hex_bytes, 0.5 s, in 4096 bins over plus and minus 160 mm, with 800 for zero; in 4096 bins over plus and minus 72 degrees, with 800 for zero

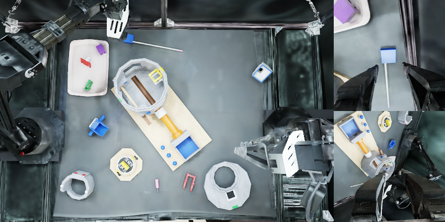R 176 485 -34, -70 71 -8, -67 -70 -26, 25. L -140 785 376, -1 100 0, 17 0 99, 42. Camera 846, 2 99 10, 100 -2 0

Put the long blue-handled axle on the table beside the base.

7FE8018077FE8077FF9187FF8038078008008004E0
